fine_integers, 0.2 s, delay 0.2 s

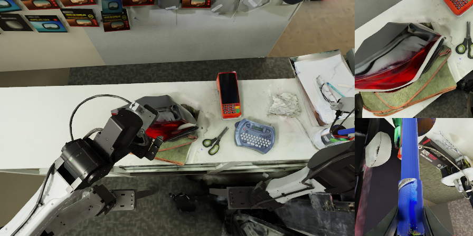R 212 -599 232, -28 -47 -84, 80 -59 6, 22. L 207 102 282, 49 -34 -80, -57 -82 -1, 98. Camera 45 4 890, 31 1 -95, -2 -100 -1
21230,-59858,23166,24652,12145,-6803,2202,20708,10158,28176,26895,-8491,8917,9800

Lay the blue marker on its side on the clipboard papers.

21151,-59626,23765,24643,12341,-6646,1152,20715,10168,28192,26894,-8492,8929,9800
